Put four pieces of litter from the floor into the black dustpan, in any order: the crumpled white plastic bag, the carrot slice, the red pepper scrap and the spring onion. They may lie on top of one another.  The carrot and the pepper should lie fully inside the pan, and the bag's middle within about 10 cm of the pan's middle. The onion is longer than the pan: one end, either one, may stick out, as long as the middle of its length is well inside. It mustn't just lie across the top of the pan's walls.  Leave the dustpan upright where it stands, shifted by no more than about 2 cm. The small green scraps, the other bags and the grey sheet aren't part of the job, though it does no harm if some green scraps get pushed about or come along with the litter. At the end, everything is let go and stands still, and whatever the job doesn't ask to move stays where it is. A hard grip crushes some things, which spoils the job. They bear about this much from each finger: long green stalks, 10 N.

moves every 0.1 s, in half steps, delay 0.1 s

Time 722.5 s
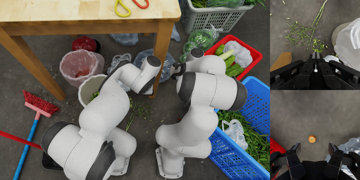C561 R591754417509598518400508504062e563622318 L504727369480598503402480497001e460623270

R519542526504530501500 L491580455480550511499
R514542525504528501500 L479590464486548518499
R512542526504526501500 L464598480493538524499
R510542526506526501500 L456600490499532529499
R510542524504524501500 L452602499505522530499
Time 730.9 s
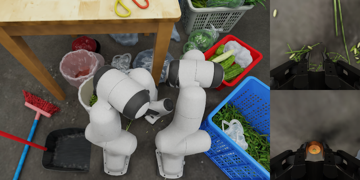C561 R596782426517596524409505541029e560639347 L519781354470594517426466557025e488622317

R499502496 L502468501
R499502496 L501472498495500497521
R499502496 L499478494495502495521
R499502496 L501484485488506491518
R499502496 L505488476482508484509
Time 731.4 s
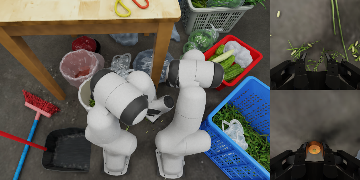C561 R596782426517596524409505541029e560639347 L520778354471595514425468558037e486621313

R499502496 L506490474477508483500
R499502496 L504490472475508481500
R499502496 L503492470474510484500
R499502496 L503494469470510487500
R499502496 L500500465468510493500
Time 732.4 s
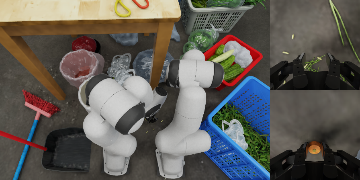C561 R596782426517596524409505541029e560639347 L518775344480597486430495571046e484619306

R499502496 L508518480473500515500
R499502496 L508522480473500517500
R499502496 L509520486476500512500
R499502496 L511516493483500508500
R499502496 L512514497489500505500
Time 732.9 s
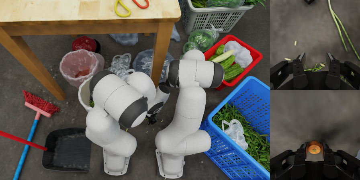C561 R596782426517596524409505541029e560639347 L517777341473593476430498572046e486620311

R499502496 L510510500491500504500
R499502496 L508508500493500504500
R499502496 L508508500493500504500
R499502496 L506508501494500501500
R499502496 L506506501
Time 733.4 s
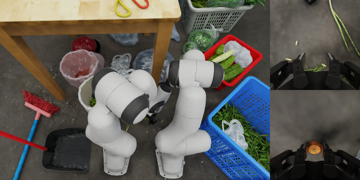C561 R596782426517596524409505541029e560639347 L518777341471592474430499572046e487621313

R499502496 L502504500
R499502496
R499502496
R499502496
R499502496
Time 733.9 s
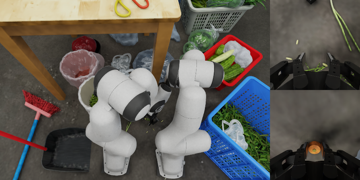C561 R596782426517596524409505541029e560639347 L519778341471591472430500572046e488622316

R499502496
R499502496
R499502496
R499502496
R499502496
R499502496
R499502496 L479492517512492505479
R499502496 L458490532522486513479
R499502496 L439486545531480517483
R499502496 L431484549538476520491
R499502496 L428484550541474519500
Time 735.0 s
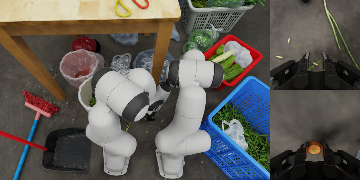C561 R596782426517596524409505541029e560639347 L514777346467592478428490568025e487621315

R499502496 L428484552543474517500
R499502496 L430490551543474515500
R499502496 L432498551544472512500
R499502496 L434504551544472510500
R499502496 L435508548543472508500
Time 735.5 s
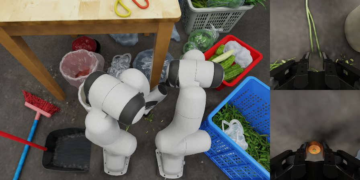C561 R596782426517596524409505541029e560639347 L500774357457590497423465553025e483620311

R499502496 L441510545540474505500
R499502496 L450512539538478503500
R499502496 L461512528531480501500
R499502496 L477524514520486497500
R499502496 L486534503509490496500
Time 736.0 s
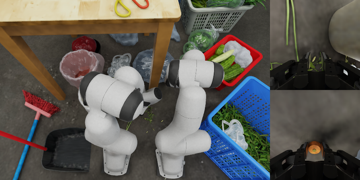C561 R596782426517596524409505541029e560639347 L489773367450586512421449534025e481620313

R499502496 L495536495503492493500
R499502496 L502542491501494494500
R499502496 L506542492501494494500
R499502496 L509538494501494494500
R499502496 L513536495498494492500
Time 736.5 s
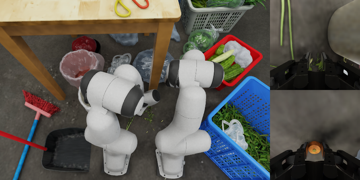C561 R596782426517596524409505541029e560639347 L486776367449585515421447531025e481621316

R499502496 L516532496498494492500
R499502496 L518530498499494494500
R499502496 L518530498501496494500
R499502496 L519528495501496494500
R499502496 L523528494501496494500
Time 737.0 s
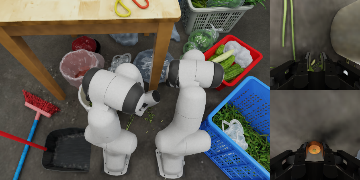C561 R596782426517596524409505541029e560639347 L487778367449585514421448531025e482621318

R499502496 L521524493499496494500
R499502496 L521522495501496494500
R499502496 L519520495501496494500
R499502496 L519520495501496494500
R499502496 L519520495501496494500
R499502496 L519520495501496494500
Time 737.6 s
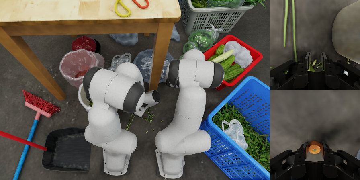C561 R596782426517596524409505541029e560639347 L488779366450585514420448530025e482622320

R499502496 L515518494
R499502496 L509514496
R499502496 L504508499
R499502496
R499502496
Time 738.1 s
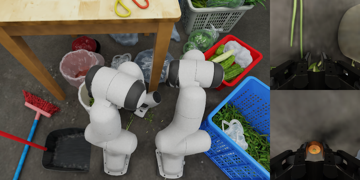C561 R596782426517596524409505541029e560639347 L490781365451586513419450529025e483623322

R499502496
R499502496
R499502496
R499502496
R499502496
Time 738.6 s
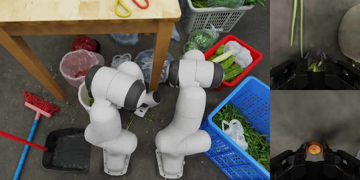C561 R596782426517596524409505541029e560639347 L490781366452587513418450529025e483623323

R499502496
R499502496 L504500499
R499502496 L507502496
R499502496 L513502495
R499502496 L519504493
R499502496 L524504490
R499502496 L530504487
R499502496 L535504482
R499502496 L540504478
R499502496 L545502475
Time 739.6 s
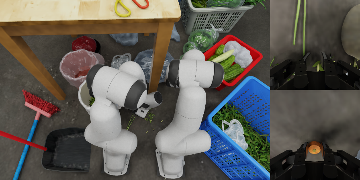C561 R596782426517596524409505541029e560639347 L493782365453587514418450529025e484623323

R499502496 L548502470
R499502496 L552502467496504501500
R499502496 L555504464493508497500
R499502496 L557504464490514494500
R499502496 L557504464489518490500
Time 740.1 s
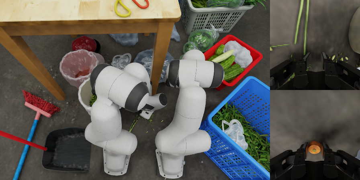C561 R596782426517596524409505541029e560639347 L501782363454588515418452531025e486623322

R499502496 L557504464487524487500
R499502496 L557504464484528485500
R499502496 L554504460482528486500
R499502496 L552502459483528488500
R499502496 L551502457485524489500
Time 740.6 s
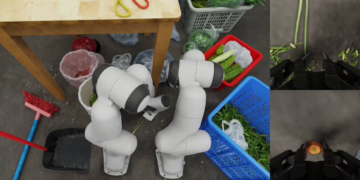C561 R596782426517596524409505541029e560639347 L512782360464592516420461545025e487623322

R499502496 L551502455488522493500
R499502496 L542502459488516495500
R499502496 L534500463491512498500
R499502496 L516490472492508500500
R499502496 L504480481494506499500
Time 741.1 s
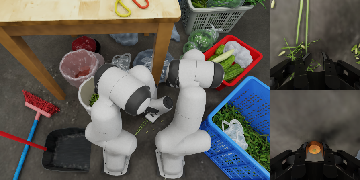C561 R596782426517596524409505541029e560639347 L520783356470594516423467554025e488623321

R499502496 L496468484496504501500
R499502496 L493456487
R499502496 L497454488496506493521
R499502496 L500452490495506487521
R499502496 L502456489491508480518
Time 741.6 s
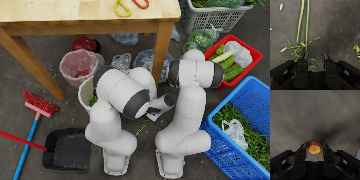C561 R596782426517596524409505541029e560639347 L522780355473596512422471555033e487622317

R499502496 L503458487490508476509
R499502496 L498462484486508477500
R499502496 L495466481485510479500
R499502496 L489476470476514487500
R499502496 L488484458470516493500
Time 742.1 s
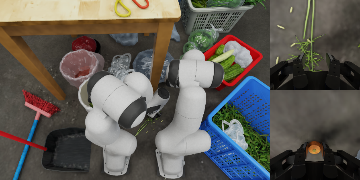C561 R596782426517596524409505541029e560639347 L525775355486599502420488559046e485620310

R499502496 L479496447466518502500
R499502496 L475502444465518510500
R499502496 L478504450468516514500
R499502496 L489502462476512510500
R499502496 L492506467479510507500
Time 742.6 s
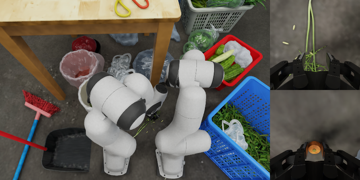C561 R596782426517596524409505541029e560639347 L521776348483598487425496566046e484620309

R499502496 L493506469481508507500
R499502496 L491508469481508508500
R499502496 L493506471481508508500
R499502496 L494506473481508508500
R499502496 L492506473482510510500
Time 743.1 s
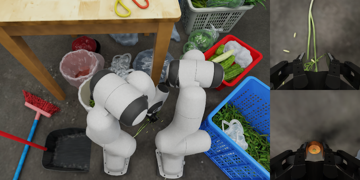C561 R596782426517596524409505541029e560639347 L520777344477595479427497568046e486621312

R499502496 L493504477483508508500
R499502496 L494502483487508505500
R499502496 L497498486490508502500
R499502496 L495496489494506501500
R499502496 L496494491494506501500
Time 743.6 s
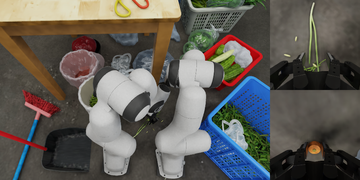C561 R596782426517596524409505541029e560639347 L519779342474593474428499569046e488622315

R499502496 L496492491494506501500
R499502496 L498492492496504501500
R499502496 L501494494
R499502496 L501494496
R499502496 L501496496
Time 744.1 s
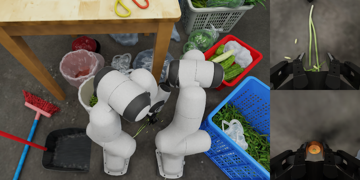C561 R596782426517596524409505541029e560639347 L519779342472592473430500572046e488622315

R499502496 L500496498
R499502496 L500496498
R499502496 L500496500
R499502496
R499502496
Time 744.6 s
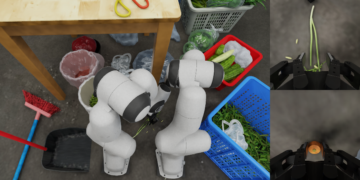C561 R596782426517596524409505541029e560639347 L519778341472592473430500571046e488622315

R499502496
R499502496
R499502496 L497500497
R499502496 L497500497
R499502496 L497500497
R499502496
R499502496
R499502496
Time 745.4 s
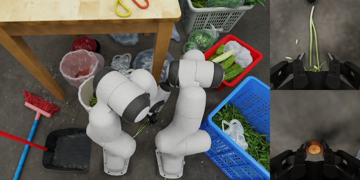C561 R596782426517596524409505541029e560639347 L519778341472592473430500571046e488621315

R499502496
R499502496
R499502496 L493504489500498500486
R499502496 L486508477500494500486
R499502496 L487508478500496500489
R499502496 L486510477500494500500
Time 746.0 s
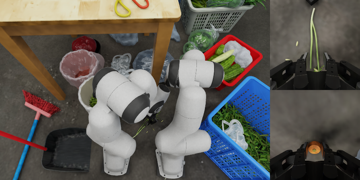C561 R596782426517596524409505541029e560639347 L517778339472592471429500570033e488621314

R499502496 L489510480
R499502496 L492510481502494500500
R499502496 L494508485
R499502496 L500510492
R499502496 L503512497
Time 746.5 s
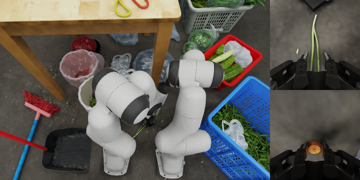C561 R596782426517596524409505541029e560639347 L514779336472591469427501568032e487621313

R499502496 L506514501
R499502496 L506514501
R499502496 L506516501
R499502496 L506518501
R499502496 L506518501
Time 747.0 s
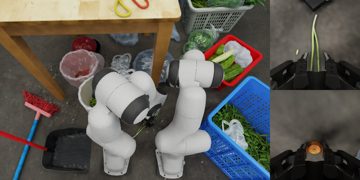C561 R596782426517596524409505541029e560639347 L514780335473591470427501568032e487621313

R499502496 L506520501
R499502496 L506520501502498500494
R499502496 L507520503502498500494
R499502496 L507520503
R499502496 L507520503
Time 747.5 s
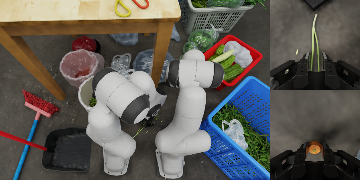C561 R596782426517596524409505541029e560639347 L514780335473592470427501568025e488621314

R499502496 L507520503
R499502496 L507518503
R499502496 L505518503
R499502496 L505516503
R499502496 L505516503
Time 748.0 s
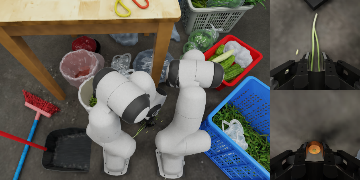C561 R596782426517596524409505541029e560639347 L514781335473592470427501568025e488621314

R499502496 L505514503
R499502496 L503510503
R499502496 L503506503
R499502496 L503502505
R499502496 L503502505
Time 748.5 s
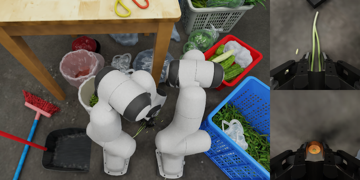C561 R596782426517596524409505541029e560639347 L514783335473592471426500568025e489622316

R499502496 L500500502
R499502496 L498498500
R499502496
R499502496
R499502496 L500498500500498502494
R499502496 L500498500500498502494
R499502496
R499502496 L495498503
R499502496 L495498503
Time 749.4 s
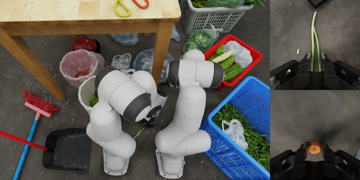C561 R596782426517596524409505541029e560639347 L515782334473592471427500568019e489622315

R499502496 L495498503
R499502496 L495498503
R499502496 L495498503
R499502496 L495498503
R499502496 L495498503
R499502496 L495498503
R499502496 L495498503
R499502496 L495498503
R499502496 L495498503
R499502496 L495496503
R499502496 L495492503
R499502496 L495484503
R499502496 L495474503
R499502496 L495454503
R499502496 L495434503
R499502496 L497438503
R499502496 L499450502
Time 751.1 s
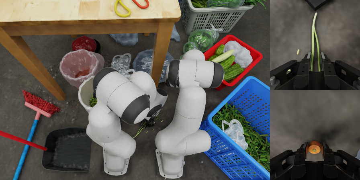C561 R596782426517596524409505541029e560639347 L514780335472591471426499567019e488621313

R499502496 L500464498
R499502496 L496474493
R499502496 L495480489
R499502496 L495482489
R499502496 L496484491
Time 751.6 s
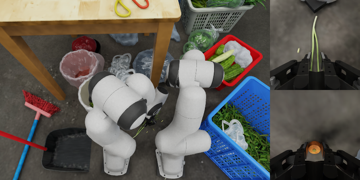C561 R596782426517596524409505541029e560639347 L515776336472592471425498566019e485620309

R499502496 L497488495
R499502496 L497492497
R499502496 L498496499
R499502496
R499502496
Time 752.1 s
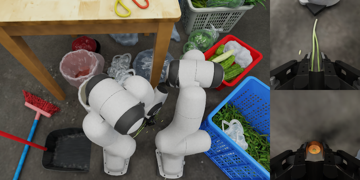C561 R596782426517596524409505541029e560639347 L514774335473592471426500567019e483619306

R499502496
R499502496
R499502496
R499502496
R499502496
R499502496
R499502496
R499502496
R499502496
R499502496
R499502496
R499502496
R499502496
R499502496 L503502503
R499502496 L503500503
R499502496 L503500503
R499502496
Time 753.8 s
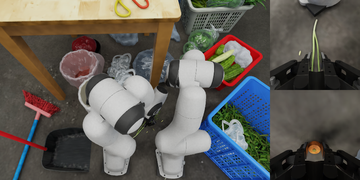C561 R596782426517596524409505541029e560639347 L514774335473591470426500567019e483619306

R499502496
R499502496
R499502496
R499502496 L500512502502500500512
R499502496 L502524501502500500512
R499502496 L502524501500500500509
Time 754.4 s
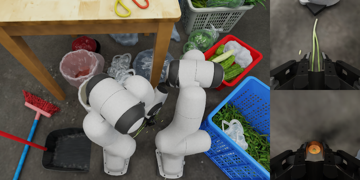C561 R596782426517596524409505541029e560639347 L514775335473592471426500567027e484619306

R499502496 L500528500
R499502496 L499526502500498500500
R499502496 L499526506
R499502496 L498520509
R499502496 L496516509
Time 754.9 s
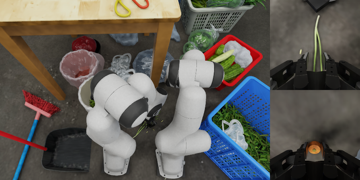C561 R596782426517596524409505541029e560639347 L515779334474592470426502567032e487620311

R499502496 L494514510
R499502496 L495512512
R499502496 L495512512
R499502496 L495512512
R499502496 L492510510
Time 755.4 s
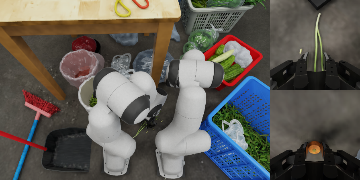C561 R596782426517596524409505541029e560639347 L516781334475592469426502567032e488621314

R499502496 L492510510
R499502496 L492510510
R499502496 L492508510505498503494
R499502496 L492506510505498503494
R499502496 L494508510
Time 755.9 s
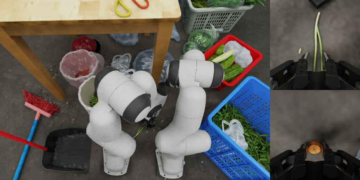C561 R596782426517596524409505541029e560639347 L516782334474592469426502567027e489622315

R499502496 L496508507
R499502496 L496508507
R499502496 L496508507
R499502496 L497506505
R499502496 L497504505
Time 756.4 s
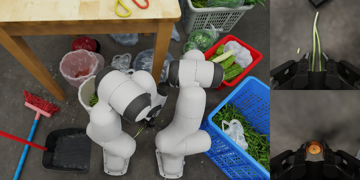C561 R596782426517596524409505541029e560639347 L515782335473592470426500567025e489622316

R499502496 L499504504
R499502496 L499502504
R499502496 L499502504
R499502496 L499502504
R499502496 L499496504
R499502496 L499490504
R499502496 L497488505500500500506
R499502496 L497488505500500500506
R499502496 L497490505
